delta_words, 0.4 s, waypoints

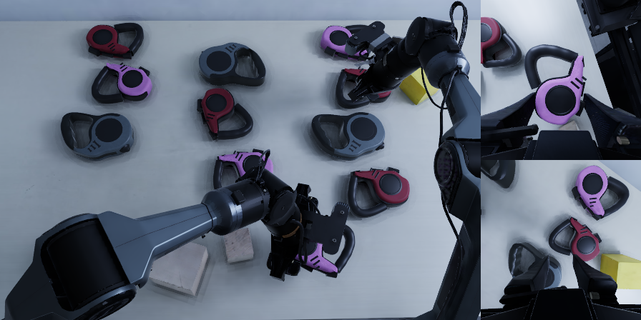R 277 767 500, -15 97 20, 81 1 58, 45. L 121 772 176, 34 93 -9, -32 3 -95, 84. Camera 851, 2 92 40, 100 -2 0

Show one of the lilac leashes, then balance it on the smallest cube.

R right 0 close 1 L left 2 down 14 away 1 tipleft 1 close 41
